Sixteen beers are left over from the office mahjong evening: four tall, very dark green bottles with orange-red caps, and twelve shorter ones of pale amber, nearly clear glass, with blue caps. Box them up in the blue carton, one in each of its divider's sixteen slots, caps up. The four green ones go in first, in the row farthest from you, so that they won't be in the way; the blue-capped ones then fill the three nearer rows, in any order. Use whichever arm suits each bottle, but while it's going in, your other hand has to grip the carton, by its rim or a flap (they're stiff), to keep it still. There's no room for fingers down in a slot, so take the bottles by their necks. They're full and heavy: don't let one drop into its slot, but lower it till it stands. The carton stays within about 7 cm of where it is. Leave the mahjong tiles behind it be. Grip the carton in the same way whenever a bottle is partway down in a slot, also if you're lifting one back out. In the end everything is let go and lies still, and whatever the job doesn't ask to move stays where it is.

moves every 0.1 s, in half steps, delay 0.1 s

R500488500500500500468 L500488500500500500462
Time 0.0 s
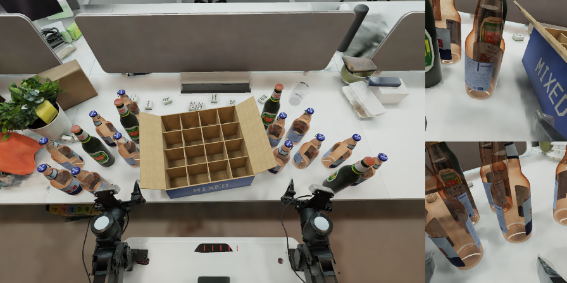C561 R580692316516524596596521479088 L417695315496526597599485508088

R500476500500500500468 L500478500500500500462
R498452508502496499480 L494464494501496494475
R496434515502494499500 L488458489501492490493
R488426532505486497500 L482466483498488482500
R484426544507480496500 L482474481497486478500
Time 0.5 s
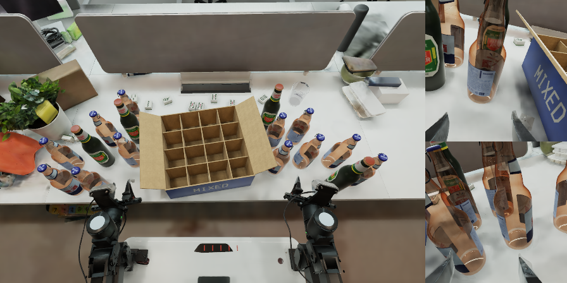C561 R580683319513526596596520481056 L415689314493527596597480512050

R483430547507478493500 L482480481498486475500
R480428549509474492500 L489482483499490477500
R480430552509474492500 L496482486499494477500
R478432553509472492500 L501480487500496478500
R480434557509472492500 L514480493498502472500
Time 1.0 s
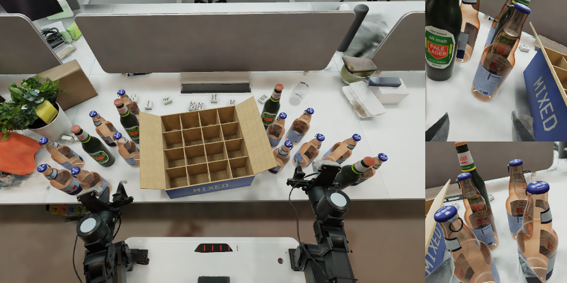C561 R577672329499525597599517497056 L413685310490529595592465520050

R480436559509472492500 L528482498497508466500
R484456537508480494500 L523488502498506475500
R485462539508480494500 L526492502499508474500
R486462548507478493500 L531492503498510468500
R484458562508476490500 L540492499495514460500
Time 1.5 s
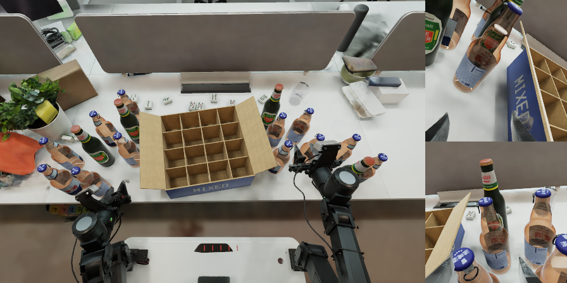C561 R573662342482523596598513516056 L419683310503533594581444516050

R484456562509476492500 L543492495494514458500
R485462563509476492500 L543496485490514461500
R485466563509476492500 L544498480490516461500
R483470564509478492500 L549500479490520463500
R486470565509480492500 L557500481488524465500
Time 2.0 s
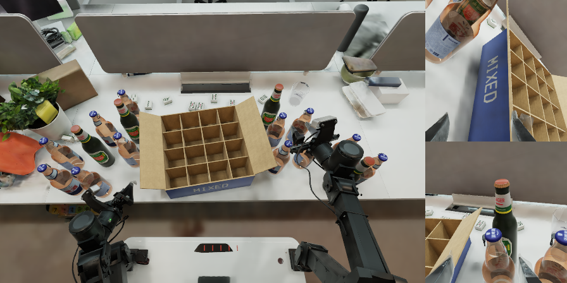C561 R570656358467521592594507532056 L429683307524535590562423513050

R486472565507480493500 L554498483493524478500
R486474565507480493500 L548498485496524491500
R485478563506482494500 L526496492499514498500
R484482559504486495500 L511496498
R487486538503490498500 L502494499
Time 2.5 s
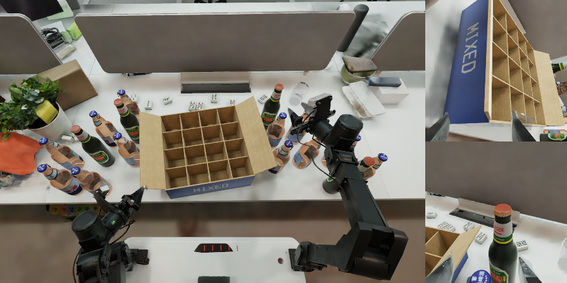C561 R569652373458519589590502543056 L438684304541535584556418507050

R490488531503494498500 L500496500
R491486530503494498500 L498496501
R491488530 L498496501
R492490524 L498496501
R492492517
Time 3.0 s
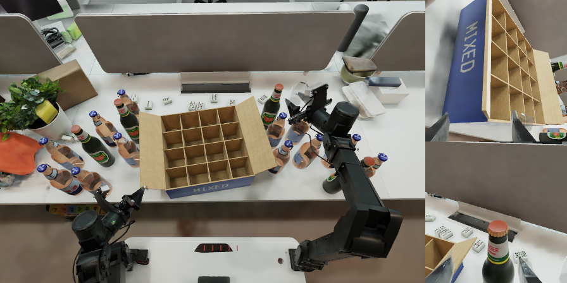C561 R567650382455519587589501546056 L439683304541535584556418507050

R496492515
R497492514
R497492514
R496492515
R496492515
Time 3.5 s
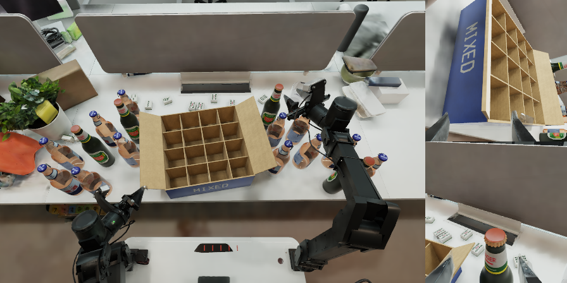C561 R567650385454519587588500547056 L438683304541535584556418507050

R498492511
R499494506
R500494500
R499494498
R500494500
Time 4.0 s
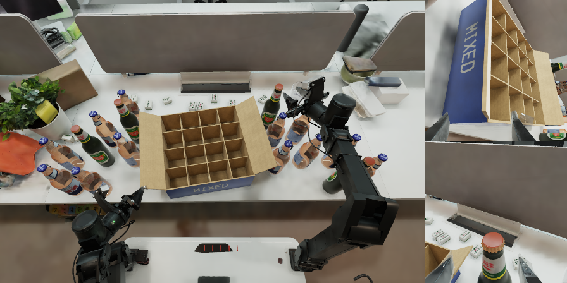C561 R566649387454519587588500547056 L438683304541535584556418507050

R500494500
R500494500
R499496498
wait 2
R497504507 L506504508
R494512513 L511508519
R487524528 L516518538
R481534539 L519526550
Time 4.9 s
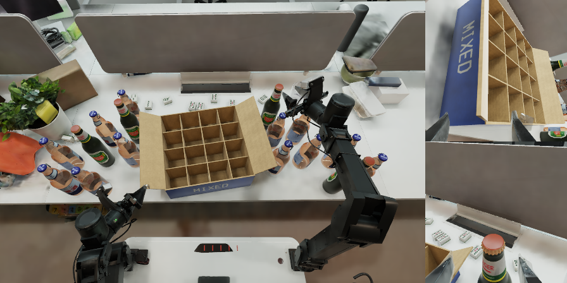C561 R565650388454519587588500547056 L440684306542536583557418506050

R477538544 L515520543501496497482
R478536546 L508508533502496496482
R480532545 L504500517502496496479
R480530542 L502500506501498497488
R485522532501500502495 L498502501500498500494
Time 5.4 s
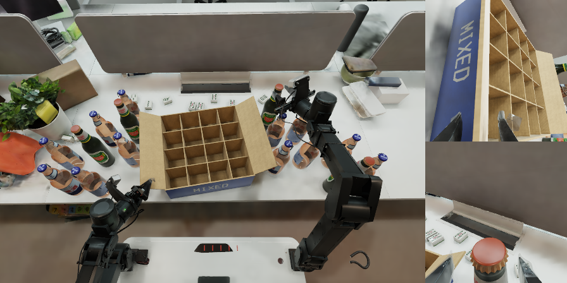C561 R560660398454520587588500547056 L443687313542535584557418507026

R490514521501500502495 L498504501
R498502511501500502460 L500504500499498498477
R499498506501500502460 L500504500499498498477
R499498503501500502462 L500502500499500498489
R498500501501500502472 L499504498
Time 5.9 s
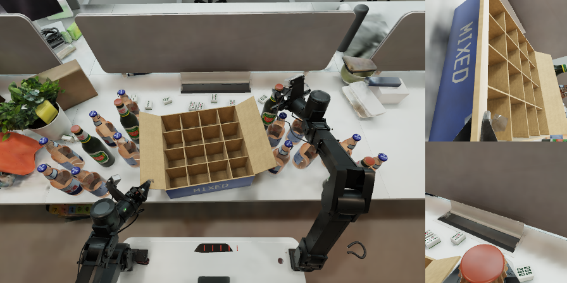C561 R559662401454520587588500547028 L444687314541535584556418506004

R498500501501500502473 L499504498
R498498501501500502473 L500504500
R497468499508498502490 L500504500
R496438498516498502490
R498412497524498503490
R497408495524498503490
